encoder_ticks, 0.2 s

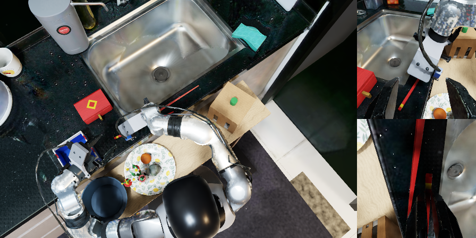R joints -104 -11 88 36 27 48 60, 359 29 39, 28 2 -96, 93 25 28, 6. L joints -22 71 32 -15 -53 64 -65, 272 183 184, 55 -80 -26, -82 -57 2, 54. Camera 4 45 1070, 29 -10 -95, -33 -95 0
860,1921,3048,2452,2354,2590,2726,6,1800,2854,2409,1879,1449,2771,1307,54

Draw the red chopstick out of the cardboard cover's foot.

866,1944,3048,2501,2343,2571,2713,0,1800,2854,2409,1879,1449,2771,1307,54
